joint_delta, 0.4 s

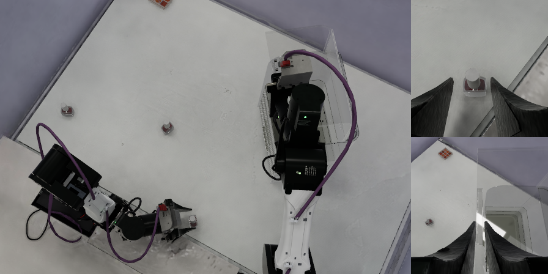R joints 27 101 143 -63 -10 -5, 371 -91 469, 75 56 -36, 61 -80 2, 10. L joints -95 96 13 67 -45 -10, 92 -21 53, 65 -73 -21, -75 -66 -3, 48. Camera -108 -178 1449, 29 16 -94, 48 -88 0

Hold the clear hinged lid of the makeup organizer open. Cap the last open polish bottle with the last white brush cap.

R500500500500500500494 L487409510405487492501
